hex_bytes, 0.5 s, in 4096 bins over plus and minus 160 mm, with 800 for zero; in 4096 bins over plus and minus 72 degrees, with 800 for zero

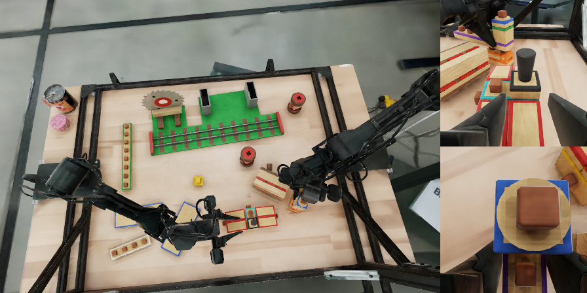R 243 830 141, -17 88 -45, -93 1 36, 31. L 38 800 56, 95 26 14, 14 1 -99, 33. Camera 890, -2 93 36, 100 2 0

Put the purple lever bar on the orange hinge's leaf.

78B7E887C80A7D77FDFEE800800800800800800945
